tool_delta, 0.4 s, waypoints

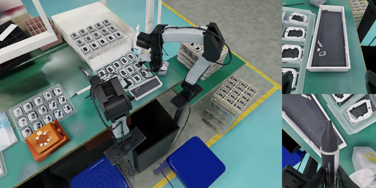R 81 781 672, 1 100 0, 0 0 100, 17. L -72 837 556, 67 56 49, 60 -1 -80, 93. Camera 912, 0 84 54, 100 0 0

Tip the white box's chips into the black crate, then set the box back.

R502502496500502501483 L503503501498503500499
